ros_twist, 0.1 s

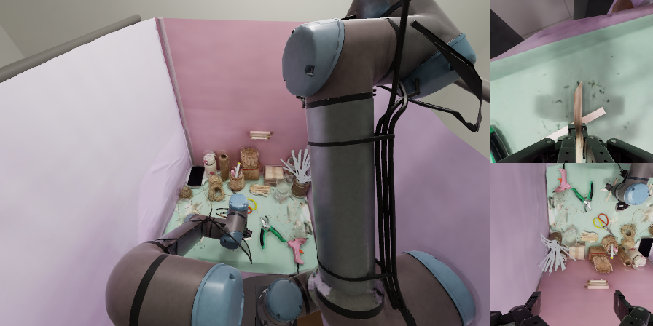R 370 -237 720, 46 -2 -89, 3 100 -1, 88. L 288 -10 40, 0 0 -100, 37 93 0, 9. Camera -127 -34 987, 70 0 -71, 2 -100 1

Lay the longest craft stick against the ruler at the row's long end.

right_twist: {linear: {x: 0.000, y: 0.000, z: 0.000}, angular: {x: 0.00, y: 0.00, z: 0.00}}
right_gripper: {position: 0.088}
left_twist: {linear: {x: 0.085, y: 0.214, z: 0.000}, angular: {x: 0.00, y: 0.00, z: 0.40}}
left_gripper: {position: 0.000}
